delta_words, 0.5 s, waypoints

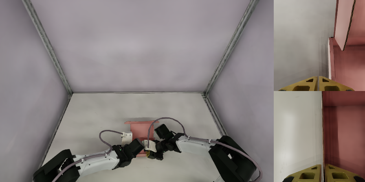R 69 824 299, -63 78 -5, -2 4 100, 1. L -51 801 335, -2 77 64, 100 2 1, 0. Camera 861, 0 71 70, 100 -1 0

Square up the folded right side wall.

R left 1 up 1 tipaway 0 close 1 L right 3 up 1 tipaway 0
